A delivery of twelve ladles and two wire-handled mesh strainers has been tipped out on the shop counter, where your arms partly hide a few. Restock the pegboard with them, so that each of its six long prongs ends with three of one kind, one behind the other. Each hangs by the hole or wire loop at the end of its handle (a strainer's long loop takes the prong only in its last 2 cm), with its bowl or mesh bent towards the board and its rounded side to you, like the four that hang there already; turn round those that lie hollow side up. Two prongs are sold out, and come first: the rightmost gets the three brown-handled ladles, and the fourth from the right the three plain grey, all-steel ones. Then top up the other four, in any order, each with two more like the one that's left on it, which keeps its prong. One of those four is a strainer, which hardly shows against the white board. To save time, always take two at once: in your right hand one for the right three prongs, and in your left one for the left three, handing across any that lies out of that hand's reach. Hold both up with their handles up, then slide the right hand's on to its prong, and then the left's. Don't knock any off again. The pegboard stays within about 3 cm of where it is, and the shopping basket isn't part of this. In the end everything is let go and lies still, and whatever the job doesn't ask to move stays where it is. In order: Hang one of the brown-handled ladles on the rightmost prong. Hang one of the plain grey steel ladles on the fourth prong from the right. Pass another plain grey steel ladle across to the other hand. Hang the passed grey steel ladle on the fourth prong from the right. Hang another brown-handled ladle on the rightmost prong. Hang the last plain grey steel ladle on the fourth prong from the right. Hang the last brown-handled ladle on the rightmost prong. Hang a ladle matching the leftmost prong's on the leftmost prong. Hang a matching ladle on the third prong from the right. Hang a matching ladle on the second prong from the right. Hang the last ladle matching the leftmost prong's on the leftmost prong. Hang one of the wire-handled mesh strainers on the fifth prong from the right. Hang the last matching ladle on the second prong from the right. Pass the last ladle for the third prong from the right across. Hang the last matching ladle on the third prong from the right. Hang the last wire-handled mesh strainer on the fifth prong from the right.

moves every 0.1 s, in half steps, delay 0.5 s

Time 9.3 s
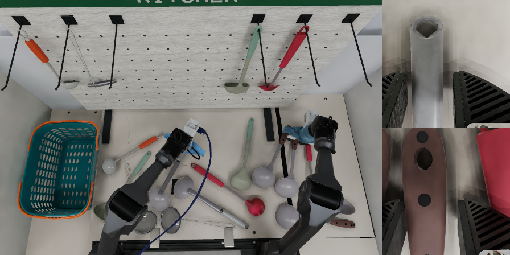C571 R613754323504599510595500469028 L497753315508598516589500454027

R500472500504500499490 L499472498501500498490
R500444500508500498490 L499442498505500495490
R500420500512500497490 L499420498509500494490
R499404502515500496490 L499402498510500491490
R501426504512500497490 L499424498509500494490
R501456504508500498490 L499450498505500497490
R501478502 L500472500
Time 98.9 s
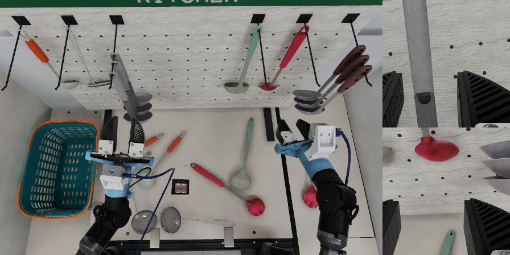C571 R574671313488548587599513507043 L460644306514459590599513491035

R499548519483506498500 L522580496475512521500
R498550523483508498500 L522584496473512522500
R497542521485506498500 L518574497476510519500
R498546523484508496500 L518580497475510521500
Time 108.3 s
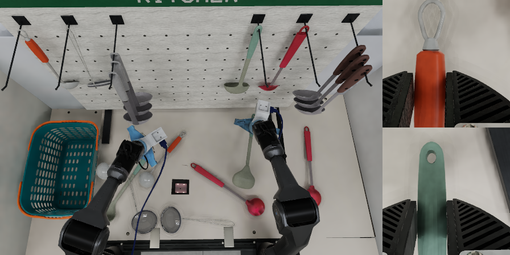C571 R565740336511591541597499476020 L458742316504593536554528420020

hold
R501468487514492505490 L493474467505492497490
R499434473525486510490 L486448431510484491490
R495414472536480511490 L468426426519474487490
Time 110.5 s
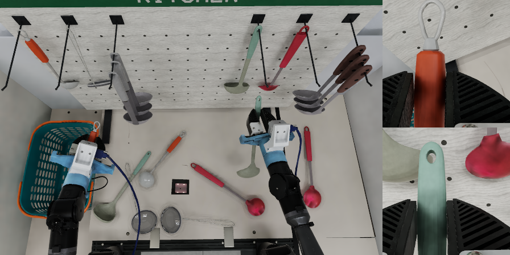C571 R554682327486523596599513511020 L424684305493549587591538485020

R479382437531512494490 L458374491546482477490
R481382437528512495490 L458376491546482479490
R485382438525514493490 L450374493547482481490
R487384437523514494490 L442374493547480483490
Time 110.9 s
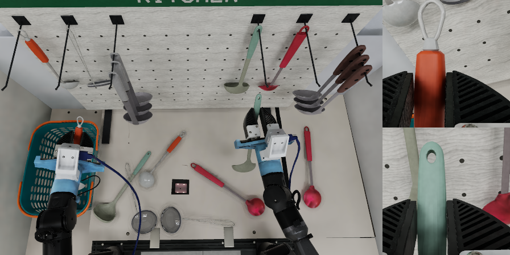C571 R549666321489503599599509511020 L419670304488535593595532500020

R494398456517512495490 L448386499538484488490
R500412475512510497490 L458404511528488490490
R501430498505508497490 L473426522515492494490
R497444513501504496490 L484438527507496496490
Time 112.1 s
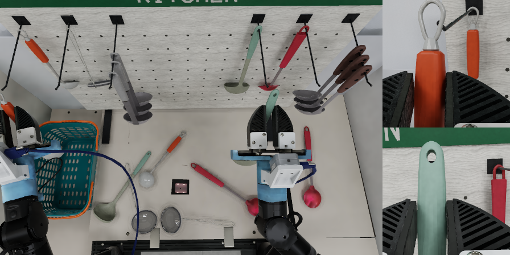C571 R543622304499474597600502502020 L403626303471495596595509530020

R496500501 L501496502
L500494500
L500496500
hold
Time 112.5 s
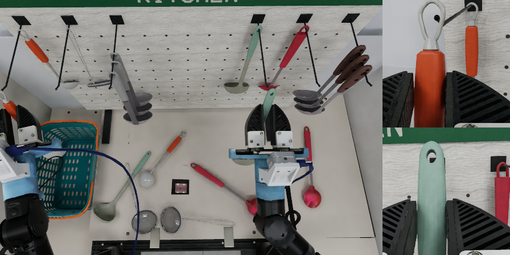C571 R542623305498475597600501502020 L403627305471496596595508529020

hold
hold
hold
R501502502
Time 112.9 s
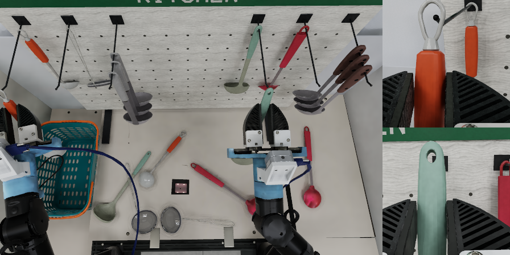C571 R541623305498476597600501503020 L403627305471496596595508529020

R502506506499502498490
R502508508
R501510510498504499490
R501510512
R502508514498504499490
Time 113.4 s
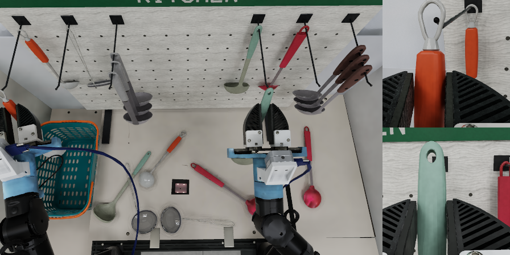C571 R541623305498475597600500503020 L403626305471495596595508529020

R506506513
R505504511498504501490
R504504514
R504506515498504501490
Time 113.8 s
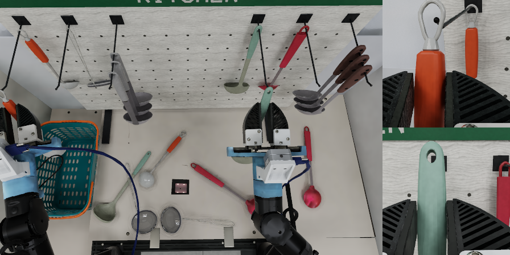C571 R541624306498476597600499502020 L403626305471495596595508529020

R504508515498506501490
R502508516
R505506517498506501490
R505504517498506501490
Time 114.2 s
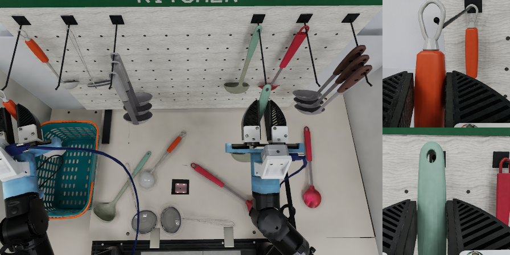C571 R541625308500477597600498500020 L403626305471495596595508529020

R506502515
R506504515
R507504517498506501490
R504502515
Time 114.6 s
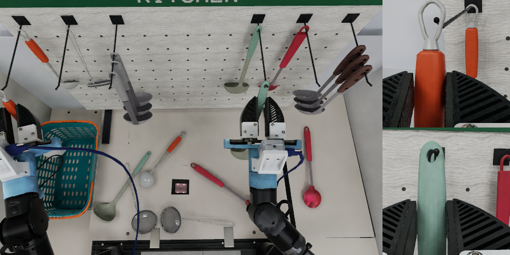C571 R541626311501477597600497498020 L403626305471495596595508529020

R505500509
R507500504
R506500500
R506502500
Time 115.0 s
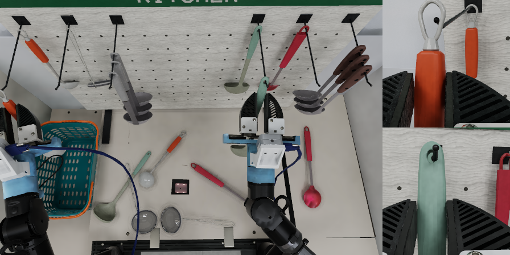C571 R541626314503478597600496496020 L403626305471495596595508529020

R504502501
R504502501
R504502501
R504502501
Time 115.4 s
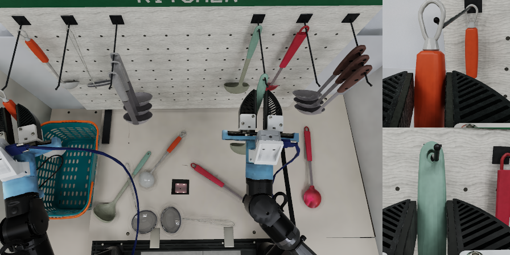C571 R541626315504478597600496495020 L403626305471495596595508529020

R504502501
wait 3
R501500518511498501490 L499502502
R500498539519496503490 L497504505
R496500553528492503490 L498506509
R493502560530490502490 L499506511
R491502558532488502490 L499508513498500499490
R490500556532488502490 L499510513
R493502535521490501490 L499508513496502499490
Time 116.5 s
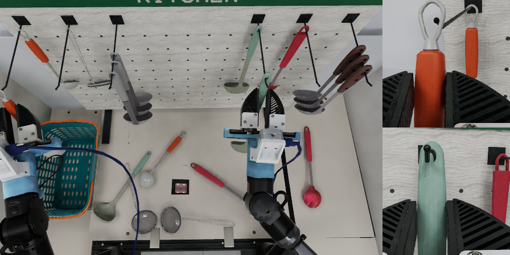C571 R542626317505476597600497494020 L403626305471495596595508529020

R495500514511494501490 L499506513
R499496498506498500519 L500506515
R503494495504500501519 L498508515496500499490
R503498474502500501515 L498504515
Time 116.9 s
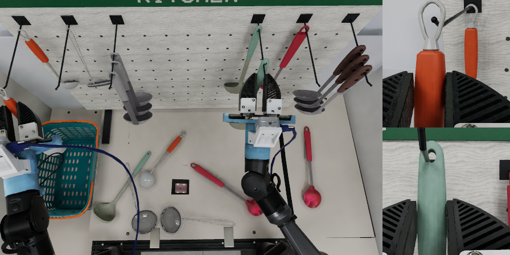C571 R541626327502461592600499498020 L402627307471495596595508529020

R504502460 L500502515
R503502451 L501502512498502499490
R504498462 L500502506
R503500466 L500500506
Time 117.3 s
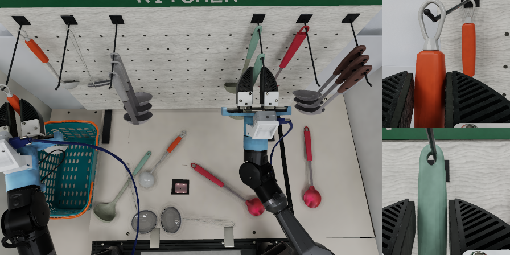C571 R540627331498456590600499502029 L403628309472497596596508528020

R502504470 L497500505
R500504471 L497500505
R503504472 L497500505
R503502474 L497500503
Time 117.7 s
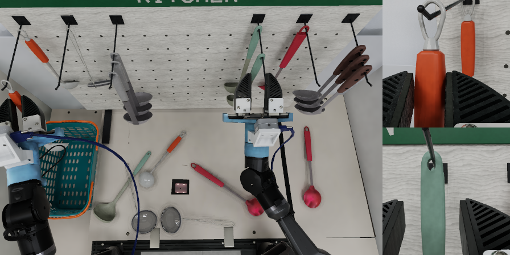C571 R541627326498455589600499502037 L403629312472498596596508528020

R503502474 L497500503
R501502475 L499500504
R501504479 L499500504
R502504485
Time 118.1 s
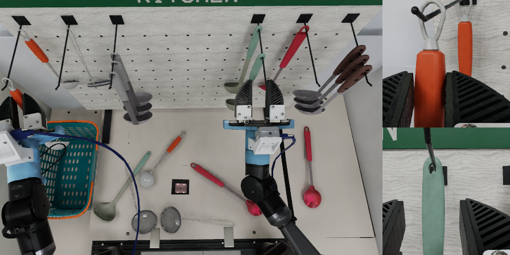C571 R541627322498455589600499502037 L403629313473498596596508527020

R502502491
R502502493
R500502494
R500502494
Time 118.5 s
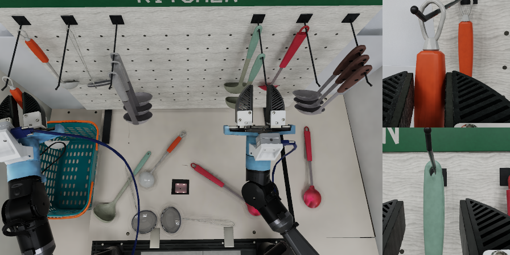C571 R541627319498454589600500502037 L402629314473499596596508527020

R501502496
hold
hold
hold
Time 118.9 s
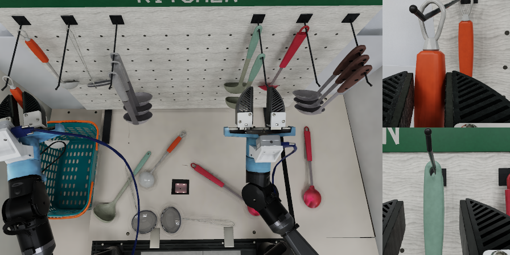C571 R541627318499454589600500501037 L402629314473499596596508527020

hold
hold
hold
hold
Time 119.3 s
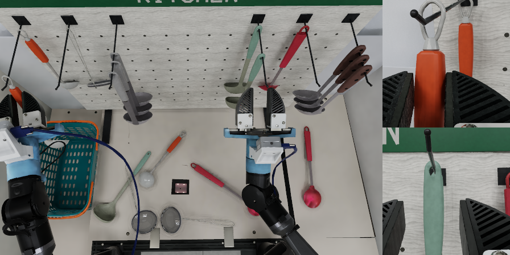C571 R541628318499454589600500501037 L402629314473499596596508527020

R519522501491500498507 L499500521511502501490
R538544502482498496507 L499500542521504503490
R549564505474496495500 L497502557530502502490
R549574505470494496500 L496508563532500502490
R544580503468494498500 L496508561533496499490
R542582501467494499500 L497504559533492499490
R541582499467494501500 L492502533523490500490
R541582497467494501500 L490500511512492499490
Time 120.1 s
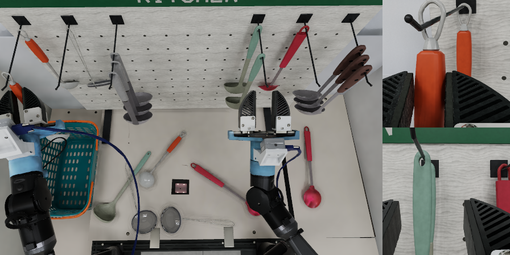C571 R545631317499459591600498501043 L402628318474492596596507527020

R540584495467496501500 L493500498504496501518
R538582494467498501500 L497498495502496501518
R537582492467498501500 L496502468502498501514
R537580492467500501500 L497506443
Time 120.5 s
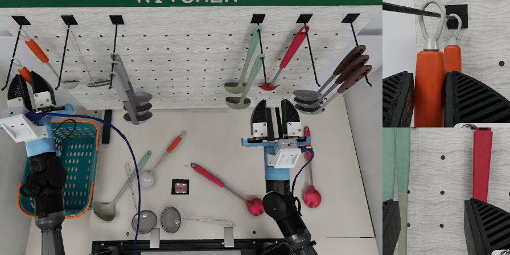C571 R554643317497474597600497503044 L403630329474476594596502527020

R539580492467500501500 L498508424
R539578490467502501500 L498506416
R537570490469502500500 L516530446487504499500
R535564491471502501500 L536558478475512499500
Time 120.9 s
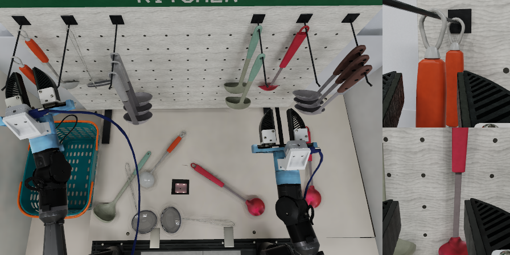C571 R562656315496492600600498504044 L403630330472473592596501529035

R527552493476502502500 L539570500471514500500
R529550494476504502500 L549580503467516501500
R531552494475504500500 L553582498466516503500
R530546496477504500500 L546570496469514502500
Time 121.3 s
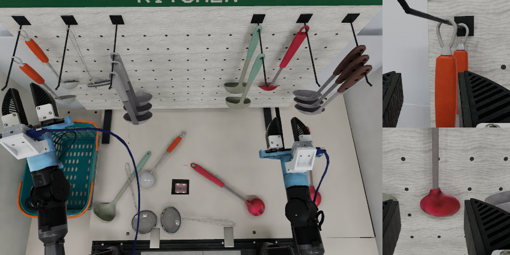C571 R570668314498509600600499502044 L403630318473471592596501529036

R532546497477504500500 L545572492470514504500
R537548498476506502500 L549578489466514505500
R533542499478506502500 L542570489469514506500
R535542501478506502500 L544574488469514506500
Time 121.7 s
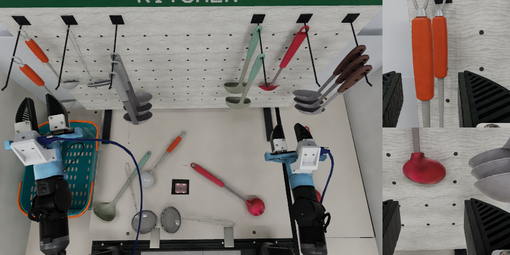C571 R575676312500522598600500500044 L410638317480484597598505521036

R540544502476506502500 L546580486467514509500
R537538500478506502500 L542574487471512506500
R537538500478504502500 L541576485469512506500
R542538501476504502500 L543580484466512505500
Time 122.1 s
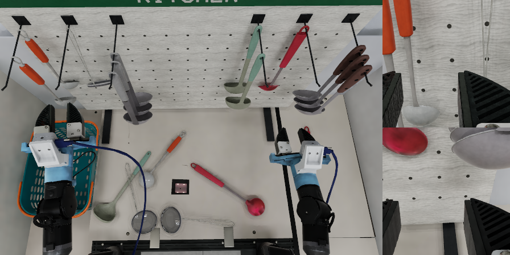C571 R580684311503533594600499497044 L418648316488500599599509512036

R538536502478504504500 L539574483468510504500
R538536502478504504500 L541578485468510504500
R542538501478504502500 L543582484468512504500
R542536501478504502500 L542580487468510504500
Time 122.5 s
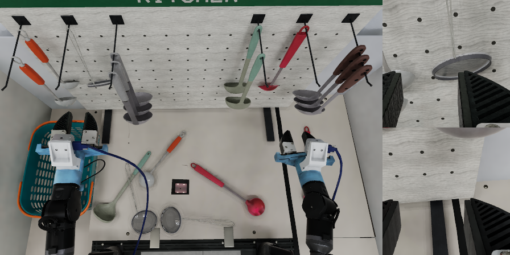C571 R587690310506545589600499493044 L426660314496517599599516501036

R542536501478504502500 L544584488466510505500
R544536503476504502500 L547588489466510505500
R544536503478504502500 L545586490467510507500
R544536503478504502500 L549584491468512504500
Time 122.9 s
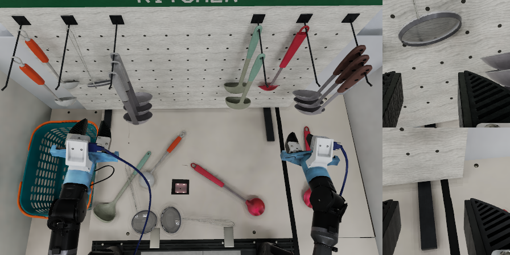C571 R592695310507554584600501491044 L433668312502530595598518492036

R544536503476506504500 L551584490468512504500
R545536505476506504500 L553582490469512506500
R547536504476504504500 L558580491469510506500
R547538506476504504500 L558576491469510506500
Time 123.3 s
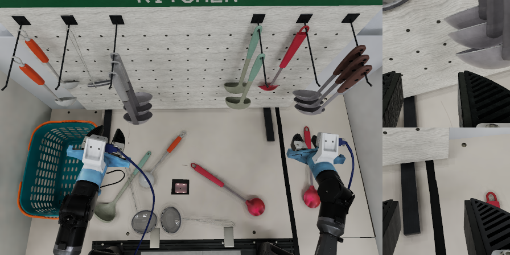C571 R599701310509563577599500489044 L441680310508545589597519482036

R545538506476504504500 L558570493471510506500
R532528504485504504500 L536548494481506505500
R532528504485502504500 L536548494481506505500
R535530507481502505500 L544552494477506506500
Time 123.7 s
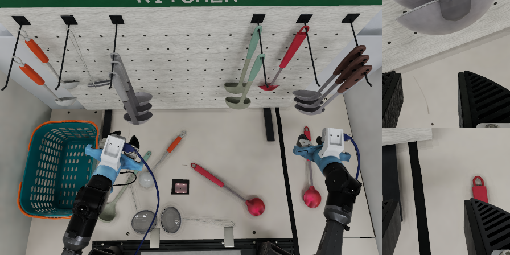C571 R606706311510571569599499487044 L451692308513559580594518471036

R540536512478502504500 L557562495473508507500
R531528506482502503500 L538546494481506507500
R531532506482502503500 L536548496481506507500
R532534510480502503500 L543552499479506508500
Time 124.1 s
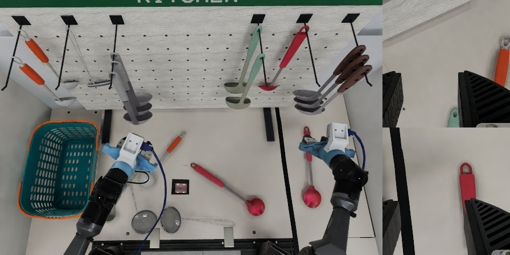C571 R612711313510578562599499486044 L460702307515570570592516463036

R537540515478504504500 L554560502474508511500
R527532507482504503500 L537546498479506508500
R525534510482502503500 L536546503479506508500
R525536516482500501500 L540550512477506508500
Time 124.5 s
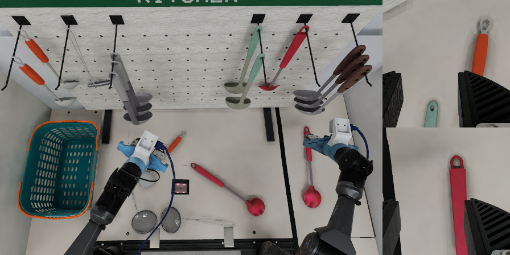C571 R617715315509583555599498486044 L468710307516578561589515457036

R524540520480500501500 L547556514476508511500
R520534511484502500500 L535546507480508510500
R513530509484502502500 L520538511484506509500
R509526510486500502500 L509528518485506506500
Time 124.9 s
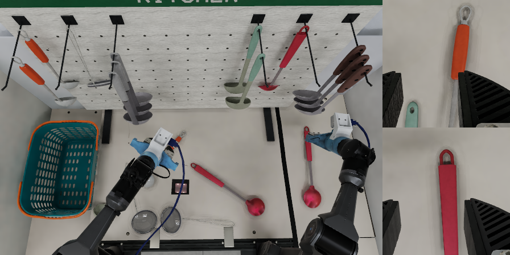C571 R621720318508588547599498486044 L476718308515584551586514451036

R507524511488500501500 L506524521487506506500
R505522509488500501500 L501522518487504506500
R504520507490502501500 L496520516489502505500
R505516505490502501500 L495518512491502505500
